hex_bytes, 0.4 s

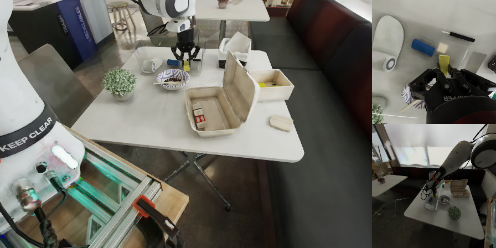R -9 413 835, 0 100 -1, 99 0 13, 28. Camera 442, -2 70 71, 100 2 0

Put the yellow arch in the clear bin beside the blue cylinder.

800807800800800800FFF
